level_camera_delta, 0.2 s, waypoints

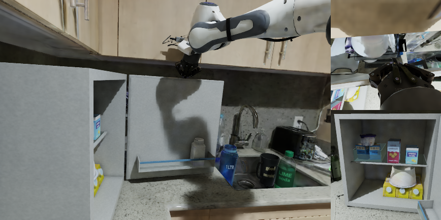R 93 -6 909, -14 80 58, 99 8 13, 0. Camera 489, 1 17 99, 100 -6 0

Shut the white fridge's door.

R520510470502500498500
